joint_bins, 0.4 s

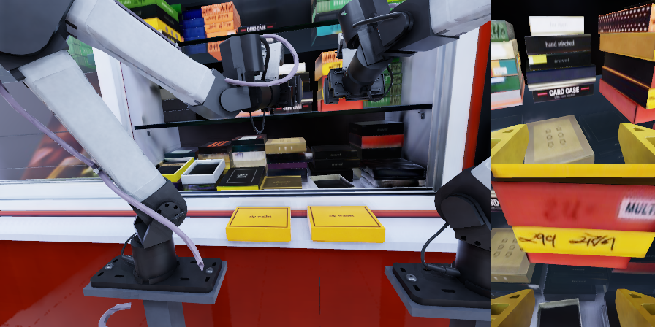R joints 33 52 43 -13 32 11, 307 -130 33, 95 0 -31, 1 -100 1, 55. L joints -47 63 31 39 -29 4, 306 25 60, 95 -29 10, -29 -96 -2, 62. Camera -307 18 14, 96 17 -21, 16 -98 -8

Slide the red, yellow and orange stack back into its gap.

128 128 128 128 128 128 150 129 127 129 126 130 129 169
